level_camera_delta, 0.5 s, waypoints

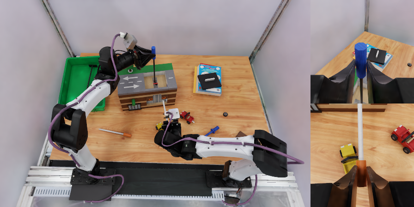R 61 849 368, -13 49 86, 99 -1 16, 16. L -16 617 612, 87 -14 48, 48 -1 -88, 15. Camera 960, 0 86 51, 100 0 0

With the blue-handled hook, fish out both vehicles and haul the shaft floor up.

R504493506493503498484 L500500500500500500485
